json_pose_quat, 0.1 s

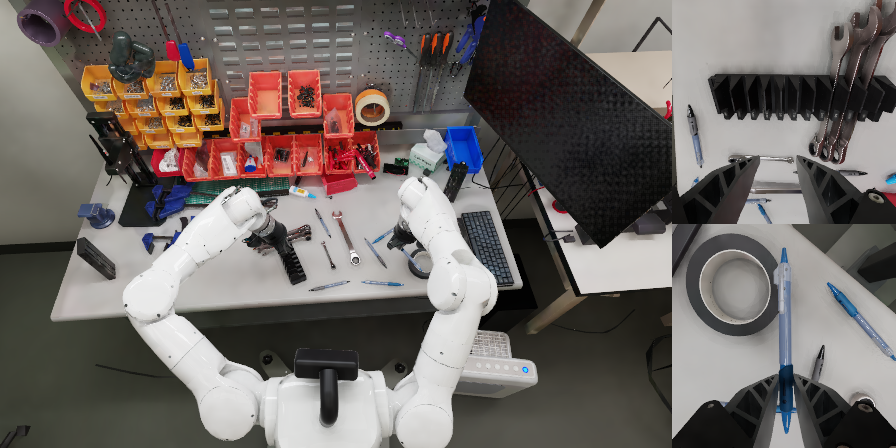R 527 -199 101, 3 2 -100, -70 71 -1, 11. L 501 165 115, 16 -32 -93, 89 46 0, 29. Camera -103 -26 1216, 53 3 -85, 6 -100 0
{"right": {"position": [0.527, -0.199, 0.101], "rotation": [0.018, -0.378, 0.925, 0.003], "gripper": 0.011}, "left": {"position": [0.501, 0.165, 0.115], "rotation": [0.153, 0.511, 0.840, -0.095], "gripper": 0.029}}

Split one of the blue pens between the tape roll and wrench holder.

{"right": {"position": [0.531, -0.181, 0.104], "rotation": [0.039, -0.304, 0.952, 0.019], "gripper": 0.000}, "left": {"position": [0.501, 0.167, 0.114], "rotation": [0.151, 0.511, 0.841, -0.092], "gripper": 0.028}}
